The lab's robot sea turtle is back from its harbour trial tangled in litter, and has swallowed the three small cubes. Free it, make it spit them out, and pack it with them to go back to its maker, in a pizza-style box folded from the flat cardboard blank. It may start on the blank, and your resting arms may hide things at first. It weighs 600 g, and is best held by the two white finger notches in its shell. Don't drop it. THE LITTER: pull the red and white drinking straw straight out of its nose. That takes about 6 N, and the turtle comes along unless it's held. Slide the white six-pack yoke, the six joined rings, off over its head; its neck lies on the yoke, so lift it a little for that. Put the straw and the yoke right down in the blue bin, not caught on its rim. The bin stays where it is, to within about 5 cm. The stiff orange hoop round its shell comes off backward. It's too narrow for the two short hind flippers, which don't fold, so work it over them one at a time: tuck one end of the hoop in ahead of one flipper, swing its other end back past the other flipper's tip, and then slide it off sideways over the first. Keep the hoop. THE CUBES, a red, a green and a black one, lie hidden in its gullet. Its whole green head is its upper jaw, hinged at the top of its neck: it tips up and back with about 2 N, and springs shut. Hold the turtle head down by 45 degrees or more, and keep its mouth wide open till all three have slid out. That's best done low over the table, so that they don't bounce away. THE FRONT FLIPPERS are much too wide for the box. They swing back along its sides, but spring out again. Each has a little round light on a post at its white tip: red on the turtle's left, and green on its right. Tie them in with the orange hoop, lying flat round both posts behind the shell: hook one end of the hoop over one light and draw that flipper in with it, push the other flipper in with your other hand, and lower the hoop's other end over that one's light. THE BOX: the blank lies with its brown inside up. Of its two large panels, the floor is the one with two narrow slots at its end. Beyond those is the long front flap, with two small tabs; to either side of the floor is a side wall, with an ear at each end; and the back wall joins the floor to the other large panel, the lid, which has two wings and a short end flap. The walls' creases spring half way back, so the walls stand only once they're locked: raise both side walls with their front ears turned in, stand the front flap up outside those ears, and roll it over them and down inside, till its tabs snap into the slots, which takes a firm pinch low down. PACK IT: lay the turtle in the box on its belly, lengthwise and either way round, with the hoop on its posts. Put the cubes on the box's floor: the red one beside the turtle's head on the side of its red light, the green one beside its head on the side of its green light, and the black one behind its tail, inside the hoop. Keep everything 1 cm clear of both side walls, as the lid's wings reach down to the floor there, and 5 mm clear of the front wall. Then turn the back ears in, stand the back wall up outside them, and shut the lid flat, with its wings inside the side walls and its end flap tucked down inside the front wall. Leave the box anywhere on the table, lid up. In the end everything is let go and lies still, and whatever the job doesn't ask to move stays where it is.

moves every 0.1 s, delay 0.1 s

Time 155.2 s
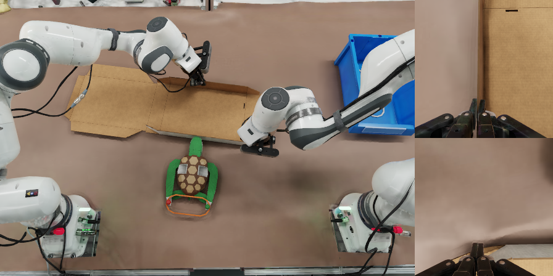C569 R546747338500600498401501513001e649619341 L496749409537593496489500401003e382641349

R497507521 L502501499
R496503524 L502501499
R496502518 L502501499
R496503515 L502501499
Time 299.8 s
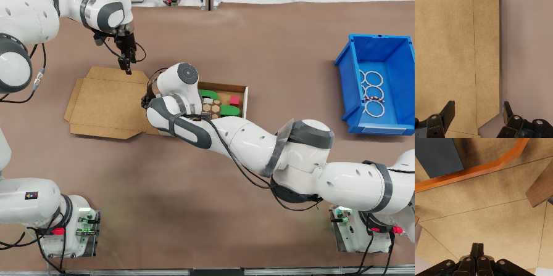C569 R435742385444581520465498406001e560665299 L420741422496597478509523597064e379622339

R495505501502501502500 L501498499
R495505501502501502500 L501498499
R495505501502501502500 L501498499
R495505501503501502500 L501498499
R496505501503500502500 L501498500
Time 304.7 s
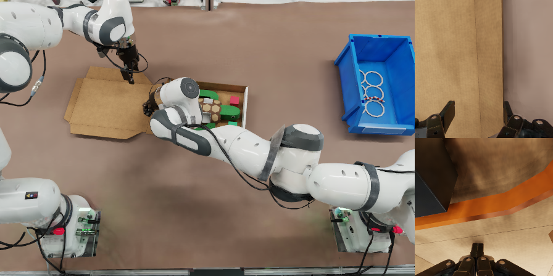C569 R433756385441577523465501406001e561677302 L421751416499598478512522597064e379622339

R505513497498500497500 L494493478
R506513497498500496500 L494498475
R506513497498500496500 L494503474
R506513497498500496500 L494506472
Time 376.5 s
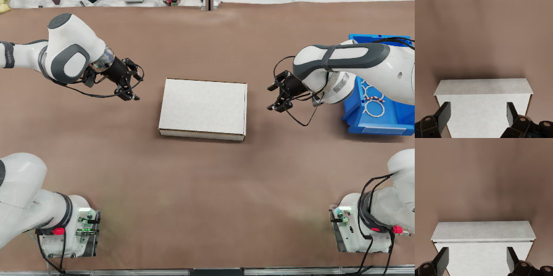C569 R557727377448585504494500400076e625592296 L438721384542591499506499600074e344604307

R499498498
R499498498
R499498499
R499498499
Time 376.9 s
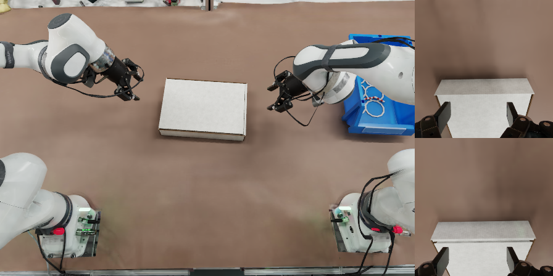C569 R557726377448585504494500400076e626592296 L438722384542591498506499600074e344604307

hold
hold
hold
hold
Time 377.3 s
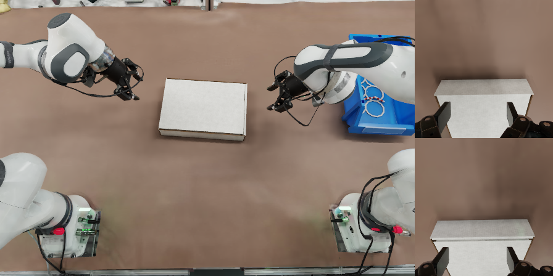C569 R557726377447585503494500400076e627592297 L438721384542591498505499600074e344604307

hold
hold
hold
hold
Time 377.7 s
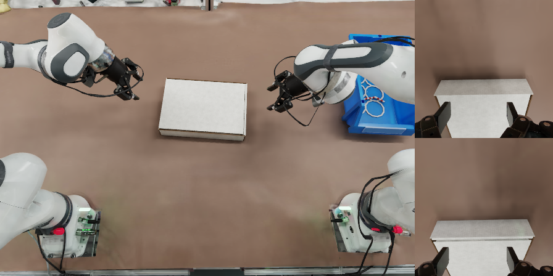C569 R557726377447585503494500400076e627592297 L438721384542591498505499600074e344604307

hold
hold
hold
hold
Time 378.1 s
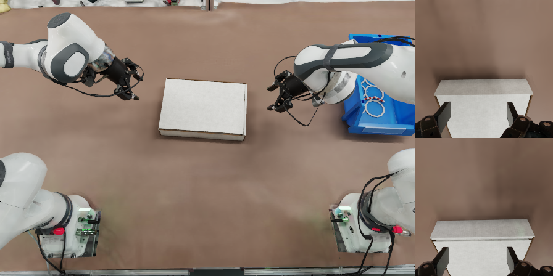C569 R557726377447585503494500400076e627592297 L438721384542591498505499600074e344604307

hold
hold
hold
hold
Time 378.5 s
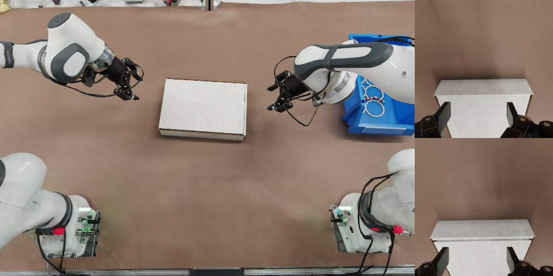C569 R557726377447585503494500400076e627592297 L438721384542591498505499600074e344604307

done
